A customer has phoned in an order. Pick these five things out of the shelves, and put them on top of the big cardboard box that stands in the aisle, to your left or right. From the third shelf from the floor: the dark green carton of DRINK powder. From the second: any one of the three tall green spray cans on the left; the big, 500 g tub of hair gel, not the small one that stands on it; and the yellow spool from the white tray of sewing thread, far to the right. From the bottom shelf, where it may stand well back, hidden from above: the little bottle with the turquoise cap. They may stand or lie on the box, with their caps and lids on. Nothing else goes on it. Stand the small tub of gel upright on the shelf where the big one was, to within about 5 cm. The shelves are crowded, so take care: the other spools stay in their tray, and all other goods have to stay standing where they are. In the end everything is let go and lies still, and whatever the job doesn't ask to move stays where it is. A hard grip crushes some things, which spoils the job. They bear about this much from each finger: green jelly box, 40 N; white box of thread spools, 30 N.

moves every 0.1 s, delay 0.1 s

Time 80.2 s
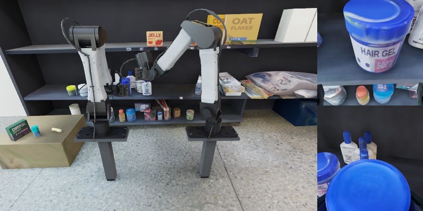C528 R475566482480526594598498521058 L436594484503541591600497499098

L505488514505503501500
L504490511504503501500
L504491511504503501500
L504489511504503501500
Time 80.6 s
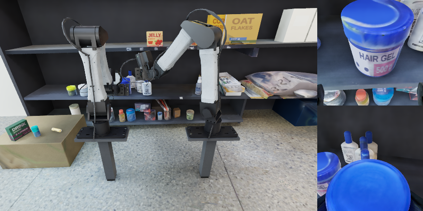C528 R474566482479526594598499522058 L437593485503540592600497498098

L504489511504503501500
L503489509504502501500
L502494505503501501500
L501498502
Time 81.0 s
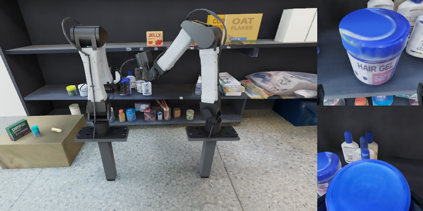C528 R474566482479526594598499522058 L437591488505537593600498496098

hold
hold
hold
hold
